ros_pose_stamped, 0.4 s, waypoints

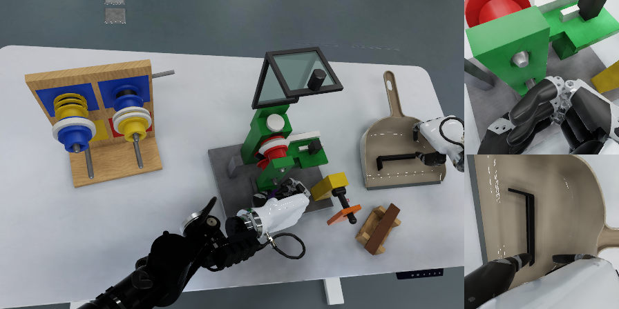R 475 -429 67, 25 6 -97, 96 10 25, 27, tips -33 99 196, -38 152 215, -44 110 161, -64 116 153, -85 122 146. L 356 -46 61, 58 -15 -80, -25 -97 0, 21, tips 40 110 193, 43 167 205, 46 120 151, 68 124 144, 89 128 137. Camera 146 195 762, 39 -19 -90, -7 -98 18
right_pose: {position: {x: 0.4748, y: -0.4289, z: 0.0674}, orientation: {x: 0.664, y: 0.737, z: 0.105, w: 0.073}}
right_gripper: {position: 0.0271}
right_thumb: {thumb_x: -0.0333, thumb_y: 0.0994, thumb_z: 0.1959}
right_index: {index_x: -0.0378, index_y: 0.1515, index_z: 0.2151}
right_middle: {middle_x: -0.0436, middle_y: 0.1102, middle_z: 0.1607}
right_ring: {ring_x: -0.0643, ring_y: 0.1157, ring_z: 0.1528}
right_little: {little_x: -0.0851, little_y: 0.1215, little_z: 0.1458}
left_pose: {position: {x: 0.3559, y: -0.0459, z: 0.0610}, orientation: {x: 0.942, y: -0.121, z: 0.311, w: 0.038}}
left_gripper: {position: 0.0213}
left_thumb: {thumb_x: 0.0400, thumb_y: 0.1096, thumb_z: 0.1933}
left_index: {index_x: 0.0430, index_y: 0.1671, index_z: 0.2053}
left_middle: {middle_x: 0.0462, middle_y: 0.1196, middle_z: 0.1514}
left_ring: {ring_x: 0.0676, ring_y: 0.1242, ring_z: 0.1441}
left_little: {little_x: 0.0886, little_y: 0.1278, little_z: 0.1367}

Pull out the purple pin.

right_pose: {position: {x: 0.4748, y: -0.4289, z: 0.0674}, orientation: {x: 0.663, y: 0.737, z: 0.105, w: 0.073}}
right_gripper: {position: 0.0323}
right_thumb: {thumb_x: -0.0332, thumb_y: 0.1003, thumb_z: 0.1953}
right_index: {index_x: -0.0378, index_y: 0.1513, index_z: 0.2150}
left_pose: {position: {x: 0.3567, y: -0.0453, z: 0.0860}, orientation: {x: 0.941, y: -0.121, z: 0.314, w: 0.038}}
left_gripper: {position: 0.0077}
left_thumb: {thumb_x: 0.0399, thumb_y: 0.1088, thumb_z: 0.1934}
